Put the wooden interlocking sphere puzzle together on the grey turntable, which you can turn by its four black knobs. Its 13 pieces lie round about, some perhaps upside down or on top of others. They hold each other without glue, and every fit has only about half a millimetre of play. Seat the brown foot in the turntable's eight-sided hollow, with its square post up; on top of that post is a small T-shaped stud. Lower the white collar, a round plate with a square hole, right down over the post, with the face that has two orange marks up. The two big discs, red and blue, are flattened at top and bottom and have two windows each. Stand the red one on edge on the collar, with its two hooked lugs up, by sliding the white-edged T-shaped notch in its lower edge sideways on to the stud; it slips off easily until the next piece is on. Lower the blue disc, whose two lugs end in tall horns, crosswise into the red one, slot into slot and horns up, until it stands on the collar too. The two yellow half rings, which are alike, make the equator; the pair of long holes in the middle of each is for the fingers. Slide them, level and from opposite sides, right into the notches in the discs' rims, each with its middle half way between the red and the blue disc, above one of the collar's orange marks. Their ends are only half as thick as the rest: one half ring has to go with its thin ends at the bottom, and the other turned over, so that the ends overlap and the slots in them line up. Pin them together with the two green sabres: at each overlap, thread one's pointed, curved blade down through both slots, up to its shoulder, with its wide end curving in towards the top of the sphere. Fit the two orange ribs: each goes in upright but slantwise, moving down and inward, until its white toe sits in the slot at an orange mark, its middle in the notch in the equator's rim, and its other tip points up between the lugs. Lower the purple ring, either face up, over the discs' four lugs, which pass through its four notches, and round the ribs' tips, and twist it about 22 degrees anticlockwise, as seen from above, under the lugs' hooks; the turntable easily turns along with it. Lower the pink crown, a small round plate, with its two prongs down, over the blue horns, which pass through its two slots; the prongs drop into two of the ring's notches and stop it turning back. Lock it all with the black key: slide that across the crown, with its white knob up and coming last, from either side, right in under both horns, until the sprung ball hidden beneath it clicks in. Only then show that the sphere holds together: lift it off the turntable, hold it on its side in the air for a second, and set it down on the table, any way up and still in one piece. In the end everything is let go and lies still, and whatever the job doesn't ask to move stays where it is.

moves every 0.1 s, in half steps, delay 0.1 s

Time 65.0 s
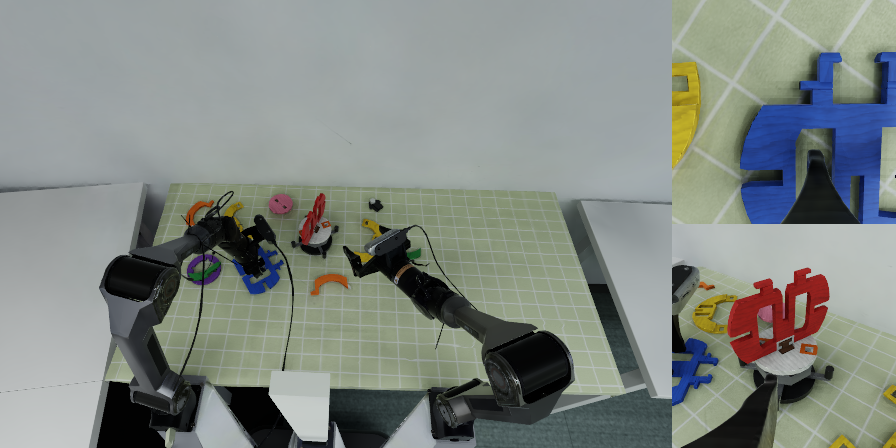C556 R521696371448535578583499555097 L455734372522597513553500415044

L510514498
L508506496
L507504495
L507504495
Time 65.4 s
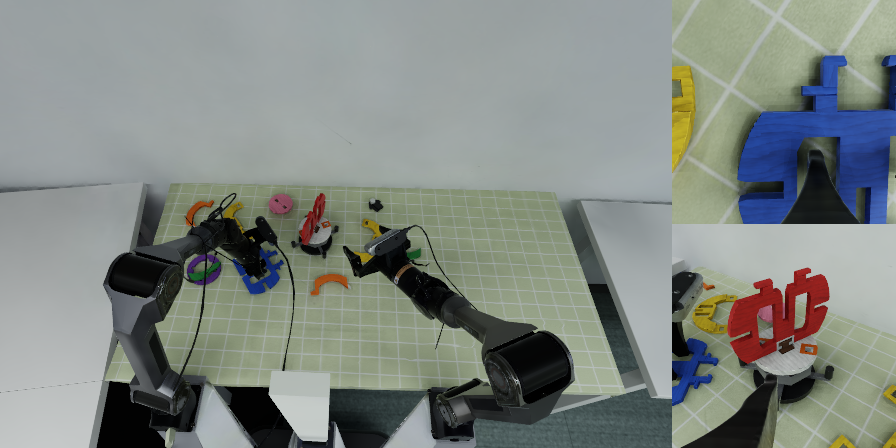C556 R521696371448535578583499555097 L456735372522597513553500415044

L507504495
L505504497
L504502498
hold
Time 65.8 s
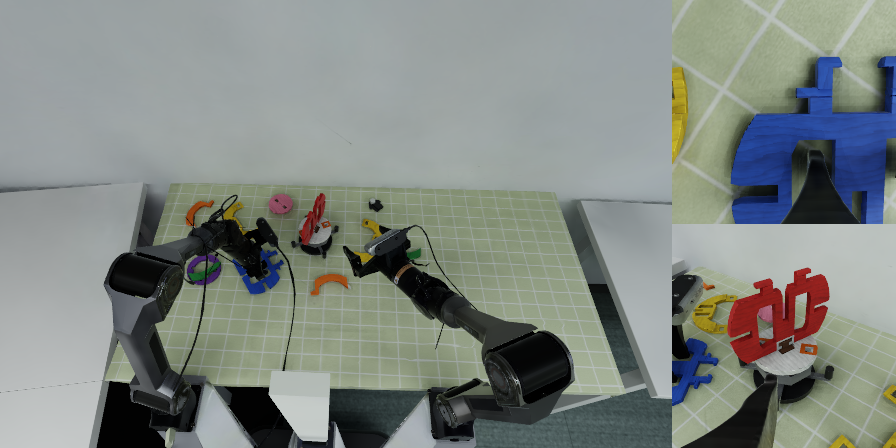C556 R521696371448535578583499555097 L457736372522597514553500415044

hold
hold
hold
L500500500500500500460
L500498500500500500460
